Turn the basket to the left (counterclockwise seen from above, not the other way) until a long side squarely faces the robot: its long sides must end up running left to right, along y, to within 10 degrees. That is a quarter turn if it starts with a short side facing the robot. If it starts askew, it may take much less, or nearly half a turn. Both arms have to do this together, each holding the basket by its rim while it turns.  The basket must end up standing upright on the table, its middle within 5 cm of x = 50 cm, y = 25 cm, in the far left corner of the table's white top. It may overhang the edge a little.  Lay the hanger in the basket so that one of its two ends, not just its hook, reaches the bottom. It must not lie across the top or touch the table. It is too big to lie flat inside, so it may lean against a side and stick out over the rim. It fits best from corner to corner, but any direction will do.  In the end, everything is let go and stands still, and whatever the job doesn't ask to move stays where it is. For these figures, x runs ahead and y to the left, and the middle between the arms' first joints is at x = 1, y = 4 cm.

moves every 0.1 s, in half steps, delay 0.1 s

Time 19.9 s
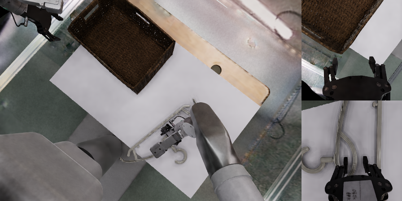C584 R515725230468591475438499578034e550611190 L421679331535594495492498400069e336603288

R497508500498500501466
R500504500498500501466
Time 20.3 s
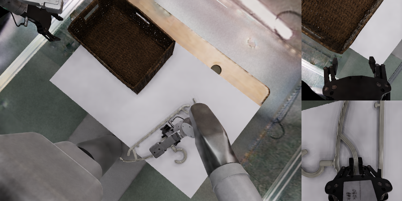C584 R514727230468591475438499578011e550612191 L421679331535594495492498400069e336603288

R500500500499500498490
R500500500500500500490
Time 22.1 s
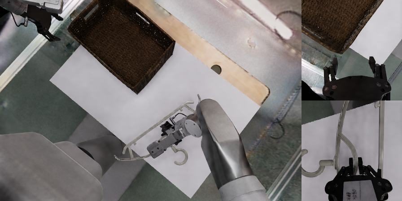C584 R512702238466592480444497583011e552600186 L421679331535594495492498400069e336603288

R466428613518524497490
R462434621518526497490
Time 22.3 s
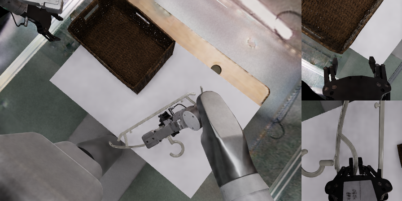C584 R508695249466593489452493588011e551597189 L421679331535594495492498400069e336603288

R459440623518526497490e485472552
R458446626518526497490e481478560
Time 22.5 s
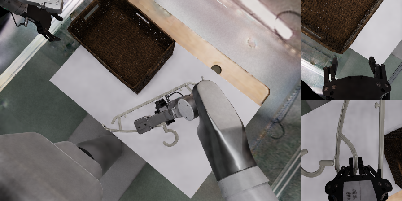C584 R504689261466594498461488591011e550595194 L421679331535594495492498400069e336603288

R461450629518526494490
R457458631518528494490
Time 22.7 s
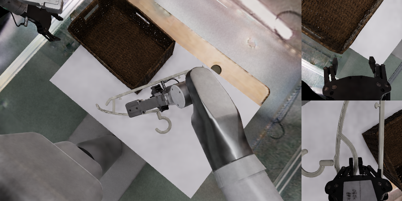C584 R500684274468594507471483594011e547593200 L421679331535594495492498400069e336603288

R455464631518528494490
R452476631517528492490
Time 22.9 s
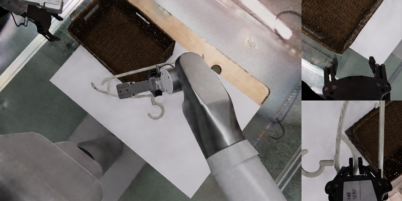C584 R496680287472594516480478595011e544592207 L421679331535594495492498400069e336603288

R450486632515528491490
R448512626519526488490e442534585
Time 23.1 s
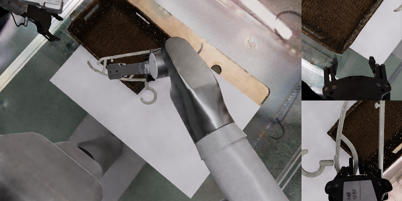C584 R492679301477594524490473596011e539593216 L421679331535594495492498400069e336603288

R449534623523526484490e435550583
R454572588521520484490
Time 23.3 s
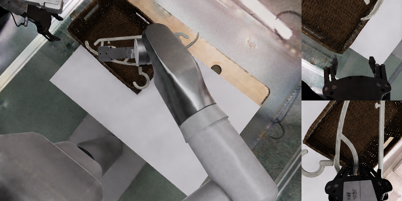C584 R487681314486593535498465594011e533597224 L421679331535594495492498400069e336603288

R464596561517514482490
R480604526510508487490
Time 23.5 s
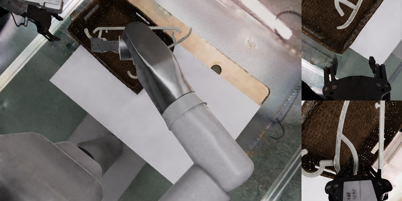C584 R484690321495591542501458591011e528604229 L421679331535594495492498400069e336603288

R486598508507504492490e473574514
R498578501504504495490e484566502
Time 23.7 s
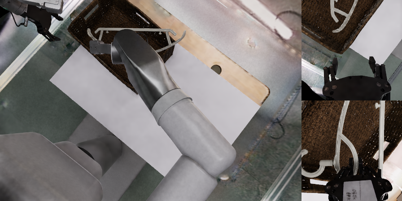C584 R483699323498589545500455589011e524610231 L421679331535594495492498400069e336603288

R495564496
R496538501
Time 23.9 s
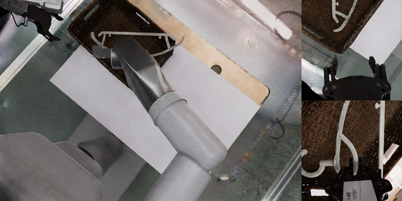C584 R482706322499589545501455589011e523615231 L421679331535594495492498400069e336603288

R498524501
R498512501502500499520
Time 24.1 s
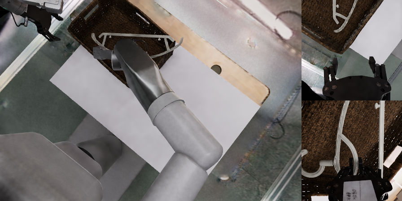C584 R482708323499589545501455589011e522617232 L421679331535594495492498400069e336603288

R500508500500500500520
R502504499500500500515
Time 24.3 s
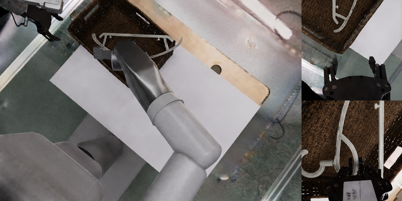C584 R482709322499589545501455589027e522618232 L421679331535594495492498400069e336603288

Re500512497
Re500512497
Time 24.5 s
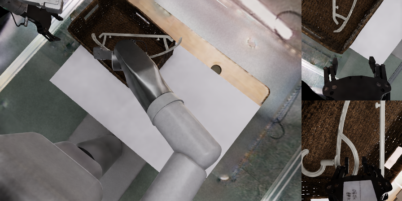C584 R483709323500589546500454589029e522618231 L421679331535594495492498400069e336603288

hold
hold
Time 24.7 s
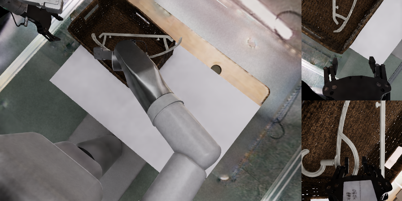C584 R482709322499589545501455589029e522619231 L421679331535594495492498400069e336603288

hold
hold
R499486493
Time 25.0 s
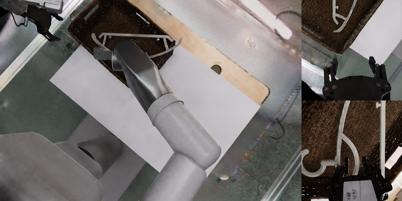C584 R482709322499589546501454589029e523619231 L421679331535594495492498400069e336603288

R499472486
R500436467497500500505
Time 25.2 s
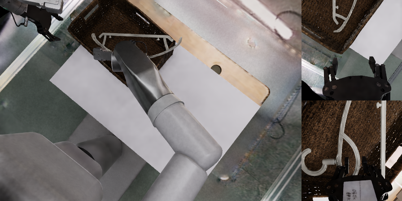C584 R482707321499589545501455589029e524617230 L421679331535594495492498400069e336603288

R502408450494500499505
R501388436490498500527
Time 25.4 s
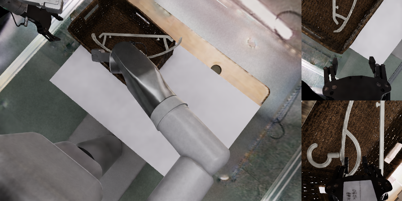C584 R482699315500591543501457591033e528612228 L421679331535594495492498400069e336603288

R501386426484498499524e541430468
R500394432484498499527e531436471
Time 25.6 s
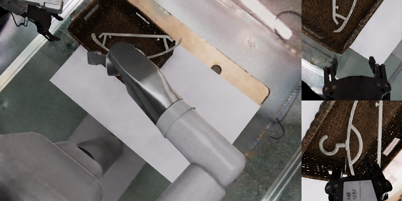C584 R482688306499593536501464593055e532605225 L421679331535594495492498400069e336603288

R499408440486498501515
R503436458490500500509
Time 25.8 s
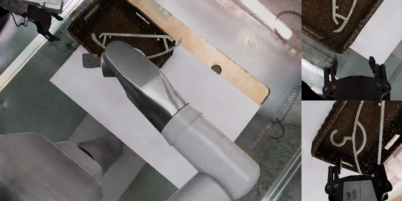C584 R482679299499595530500470595068e534599223 L421679331535594495492498400069e336603288

R503458478496500498500
R500482487
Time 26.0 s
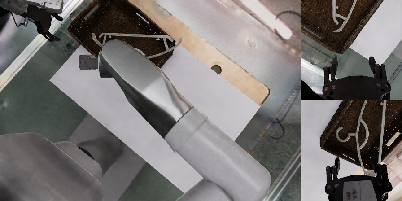C584 R482675297499596528500472596069e535596221 L421679331535594495492498400069e336603288

R500492497
hold
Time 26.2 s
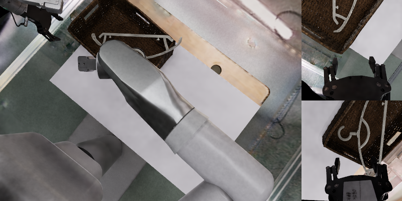C584 R482674297499596528500472596069e535595221 L421679331535594495492498400069e336603288

hold
hold
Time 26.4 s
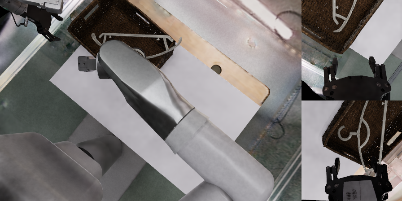C584 R482674297499596528500472596069e535595221 L421679331535594495492498400069e336603288

hold
hold
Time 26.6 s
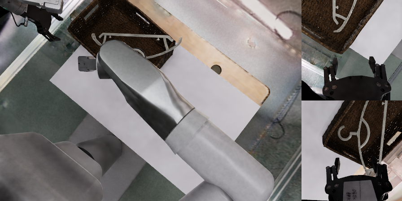C584 R482674297499596528500472596069e535595221 L421679331535594495492498400069e336603288

hold
hold
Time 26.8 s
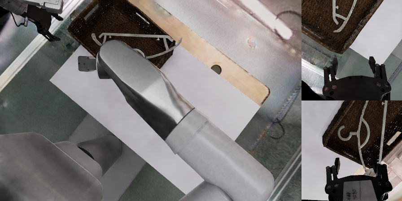C584 R482674297499596528500472596069e535595221 L421679331535594495492498400069e336603288

hold
hold
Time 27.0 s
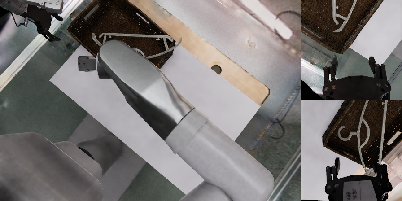C584 R482674297499596528500472596069e535595221 L421679331535594495492498400069e336603288

hold
hold
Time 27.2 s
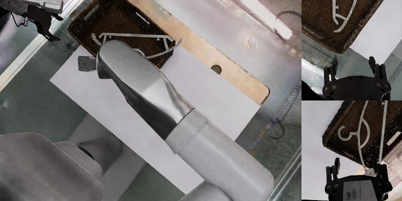C584 R482674297499596528500472596069e535595221 L421679331535594495492498400069e336603288

hold
hold
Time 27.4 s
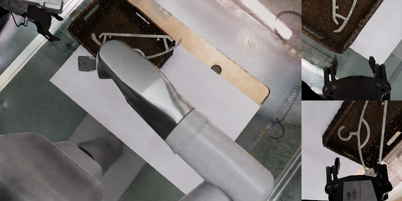C584 R482674297499596528500472596069e535595221 L421679331535594495492498400069e336603288

done
